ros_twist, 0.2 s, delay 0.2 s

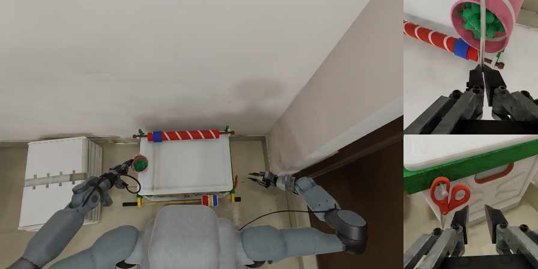R 328 -319 281, 28 82 -49, 95 -33 -1, 23. L 363 307 471, 69 -34 -64, 5 90 -42, 4. Camera 65 -25 1568, 37 -1 -93, 0 -100 2

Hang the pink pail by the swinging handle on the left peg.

right_twist: {linear: {x: 0.000, y: 0.000, z: 0.000}, angular: {x: 0.00, y: 0.00, z: 0.00}}
right_gripper: {position: 0.024}
left_twist: {linear: {x: -0.040, y: 0.121, z: 0.002}, angular: {x: 0.16, y: 0.01, z: -0.23}}
left_gripper: {position: 0.000}
